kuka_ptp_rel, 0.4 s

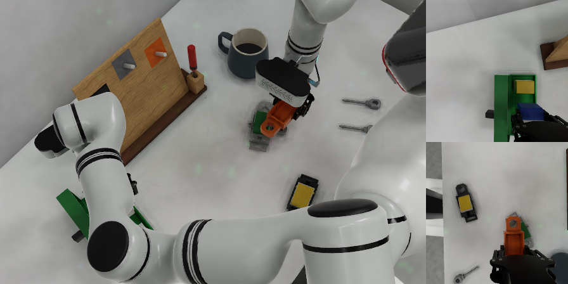R joints 49 99 50 88 54 -88 -210, 289 -121 85, 4 0 -100, 100 4 4, 43. L joints -50 -90 -62 -59 -62 83 163, 389 254 79, -2 1 -100, -16 -99 -1, 48. Camera -31 463 1079, 33 -37 -87, -75 -66 0

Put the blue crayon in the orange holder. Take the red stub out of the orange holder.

R: PTP_REL {A1 2.81, A2 9.28, A3 -3.54, A4 -5.42, A5 -3.92, A6 1.15, A7 4.88}
R: GRIP(30.3)
L: GRIP(35.6)
